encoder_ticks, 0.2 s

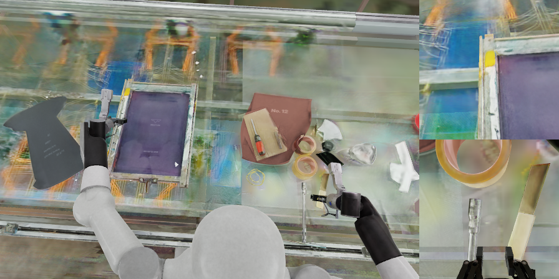R joints 99 101 -112 -116 115 52 -30, 339 -410 75, 33 6 -94, -4 -100 -7, 30. L joints -71 42 68 -28 -57 37 -20, 665 522 83, 65 5 -76, -1 -100 -7, 63. Camera 23 53 1254, 43 1 -90, 6 -100 1
3174,3199,768,729,3359,2645,1703,30,1240,2530,2823,1729,1395,2475,1816,63

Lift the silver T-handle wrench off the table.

3195,3314,742,632,3388,2646,1670,32,1240,2530,2823,1729,1395,2475,1816,63
